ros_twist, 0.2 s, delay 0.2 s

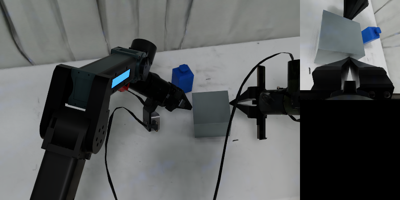R 416 -210 91, 53 58 -62, 81 -12 58, 0. L 436 -101 72, -15 -76 -63, -81 -27 51, 0. Camera -63 70 783, 60 -9 -80, -14 -99 0

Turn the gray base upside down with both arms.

right_twist: {linear: {x: -0.001, y: -0.010, z: -0.023}, angular: {x: 0.01, y: -0.01, z: -0.02}}
right_gripper: {position: 0.000}
left_twist: {linear: {x: -0.001, y: -0.007, z: -0.023}, angular: {x: 0.03, y: -0.02, z: -0.01}}
left_gripper: {position: 0.000}
